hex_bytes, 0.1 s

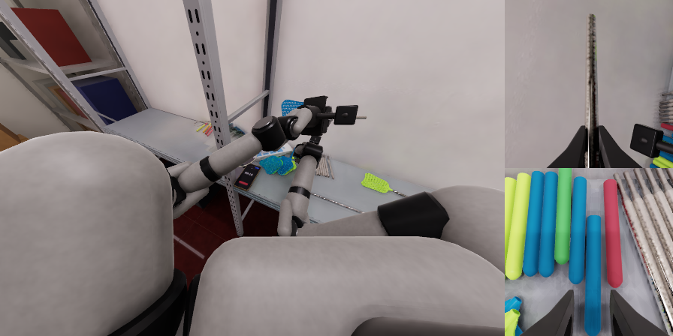R 276 495 528, 32 74 59, 88 0 -48, 23. L 241 211 424, 83 27 49, -1 88 -48, 9. Base. Camera 530, -1 72 70, 100 1 0

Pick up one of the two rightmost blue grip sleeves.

7E081A83B7E37F5814BA5800800800800800800FFF800800800
